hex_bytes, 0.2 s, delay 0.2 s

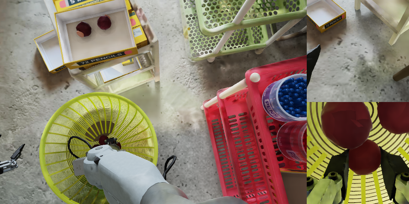R -170 847 -56, -10 99 10, -21 -12 97, 29. L -512 754 -28, 27 59 76, 95 -5 -30, 92. Camera 1160, -3 99 14, 100 3 0

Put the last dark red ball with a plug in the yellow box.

7F1AB75E76F181BA09B59800800800800800800000
